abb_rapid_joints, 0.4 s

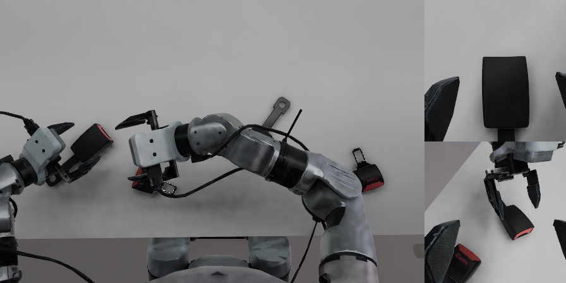R joints -57 -17 54 2 28 20 39, 224 151 142, -13 91 -39, 96 21 16, 81. L joints 4 60 8 13 -26 4 -64, 253 261 55, 50 -61 -61, -77 -64 0, 81. Camera 167 1 721, 13 1 -99, -1 -100 -1
T_ROB_R: MoveAbsJ [-56.8,-16.6,54.0,2.2,27.5,20.2,39.3], vmax, fine, tool0;
T_ROB_R: g_MoveTo 81.2;
T_ROB_L: MoveAbsJ [3.7,60.0,7.6,13.1,-25.6,4.0,-63.8], vmax, fine, tool0;
T_ROB_L: g_MoveTo 80.5;

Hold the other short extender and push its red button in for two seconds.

T_ROB_R: g_MoveTo 82.2;
T_ROB_L: MoveAbsJ [4.7,62.0,9.1,11.0,-27.1,6.7,-64.3], vmax, fine, tool0;
T_ROB_L: g_MoveTo 81.9;
